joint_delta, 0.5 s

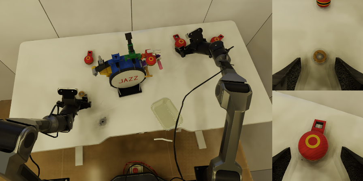R joints -10 146 -115 56 37 -81, 628 -307 35, 66 39 -64, 50 -86 -1, 92. L joints -18 106 -31 -18 -32 7, 380 225 25, 76 -7 -65, -10 -100 0, 60. Camera -7 -15 868, 43 -3 -90, -7 -100 -1

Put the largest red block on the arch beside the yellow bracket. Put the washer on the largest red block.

R514540443479502534501 L507550462524488482501
